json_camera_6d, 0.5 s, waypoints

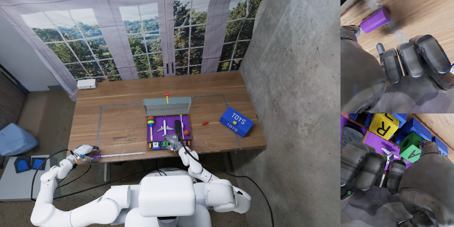R -29 216 1368, -27 43 86, 5 90 -43, 34, tips -46 -145 242, -43 -188 242, -15 -141 140, 8 -146 132, 23 -149 128. L -510 290 1344, 21 47 85, -10 -86 50, 40, tips -65 136 233, -65 186 233, -27 144 136, -6 144 133, 13 147 129. Camera 1353, 0 -51 -86
{"right": {"position": [-0.029, 0.216, 1.368], "rotation": [0.961, 0.077, 0.267, 0.048, 0.900, -0.432], "gripper": 0.034, "thumb": [-0.046, -0.145, 0.242], "index": [-0.043, -0.188, 0.242], "middle": [-0.015, -0.141, 0.140], "ring": [0.008, -0.146, 0.132], "little": [0.023, -0.149, 0.128]}, "left": {"position": [-0.510, 0.290, 1.344], "rotation": [-0.972, 0.192, 0.133, -0.101, -0.859, 0.502], "gripper": 0.040, "thumb": [-0.065, 0.136, 0.233], "index": [-0.065, 0.186, 0.233], "middle": [-0.027, 0.144, 0.136], "ring": [-0.006, 0.144, 0.133], "little": [0.013, 0.147, 0.129]}}

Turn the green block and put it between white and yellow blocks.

{"right": {"position": [-0.033, 0.221, 1.383], "rotation": [0.985, 0.048, 0.163, 0.046, 0.850, -0.525], "gripper": 0.000, "thumb": [-0.046, -0.145, 0.242], "index": [-0.043, -0.188, 0.242], "middle": [-0.015, -0.141, 0.140], "ring": [0.008, -0.146, 0.132], "little": [0.023, -0.149, 0.128]}, "left": {"position": [-0.510, 0.290, 1.344], "rotation": [-0.972, 0.193, 0.134, -0.101, -0.859, 0.502], "gripper": 0.039, "thumb": [-0.065, 0.136, 0.233], "index": [-0.065, 0.186, 0.233], "middle": [-0.027, 0.144, 0.136], "ring": [-0.006, 0.144, 0.133], "little": [0.013, 0.147, 0.129]}}
